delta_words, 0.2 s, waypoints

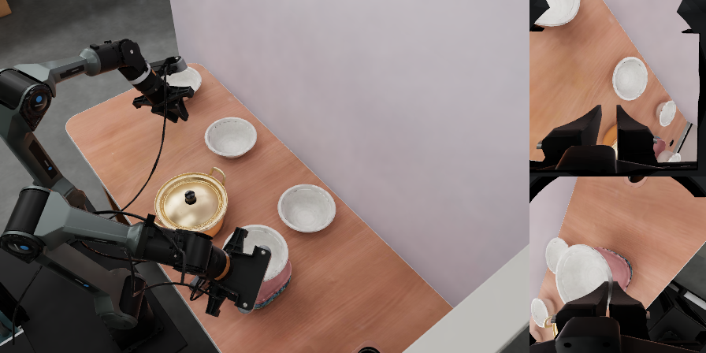R -50 958 481, 31 91 26, -33 37 -87, 8. L -215 948 916, 44 90 1, 88 -42 -21, 25. Camera 1086, 0 79 61, 100 0 0

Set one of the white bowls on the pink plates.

R left 3 down 4 away 3 ccw 1 tipleft 1 close 2 L left 20 down 13 away 39 tipnear 2 ccw 10 open 1
